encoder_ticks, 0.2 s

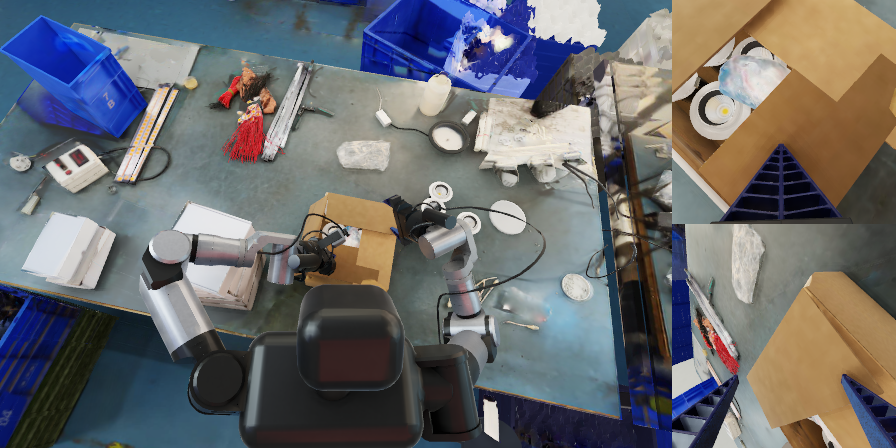R joints -28 -35 0 -114 -46 82 0, 485 -193 196, 61 29 -74, -68 -31 -67, 96. L joints 89 164 85 -120 54 39 45, 362 -13 149, 29 -50 -81, -86 -50 0, 0. Camera 24 6 1213, 39 -2 -92, -1 -100 2
1730,1651,2045,754,1519,2980,2049,96,3058,3913,3020,681,2665,2488,2558,0

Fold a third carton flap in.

1736,1655,2051,756,1525,2972,2044,96,3058,3915,3019,682,2668,2490,2559,0
